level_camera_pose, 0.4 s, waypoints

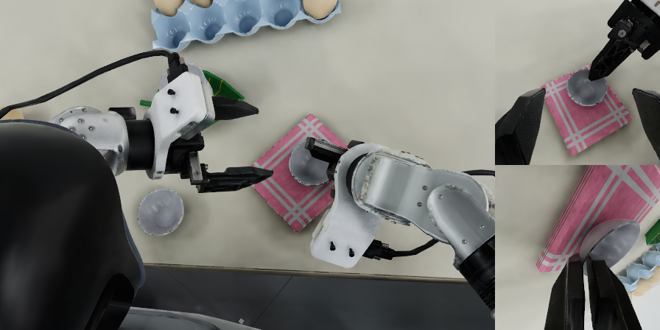R -73 697 293, -38 80 47, -82 -53 23, 4. L -146 616 294, 84 51 18, 21 -1 -98, 68. Camera 727, -22 89 39, 97 24 0
R482674323462580547418447523004 L464654323584551518521499402068

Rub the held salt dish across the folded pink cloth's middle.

R481675323463581545418449525000
